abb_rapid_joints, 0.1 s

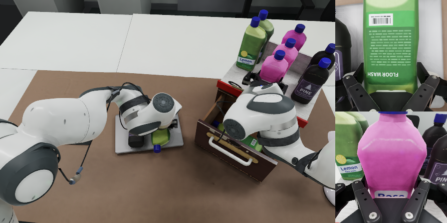R joints 5 -10 14 -130 -99 130 120, 632 -325 328, 84 -50 -19, -50 -86 4, 73. L joints -20 20 -19 -115 37 142 -69, 564 84 34, 32 10 -94, 14 -99 -6, 88. Camera -4 -7 924, 60 6 -80, 8 -100 -1
T_ROB_R: MoveAbsJ [5.2,-10.0,13.9,-130.4,-99.2,129.7,119.8], vmax, fine, tool0;
T_ROB_R: g_MoveTo 72.9;
T_ROB_L: MoveAbsJ [-19.6,20.4,-18.5,-114.8,37.5,142.5,-68.7], vmax, fine, tool0;
T_ROB_L: g_MoveTo 87.8;

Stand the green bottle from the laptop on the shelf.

T_ROB_R: MoveAbsJ [5.5,-11.2,14.6,-132.3,-98.3,127.9,121.2], vmax, fine, tool0;
T_ROB_R: g_MoveTo 87.4;
T_ROB_L: MoveAbsJ [-18.8,21.2,-18.2,-115.5,36.9,146.3,-69.5], vmax, fine, tool0;
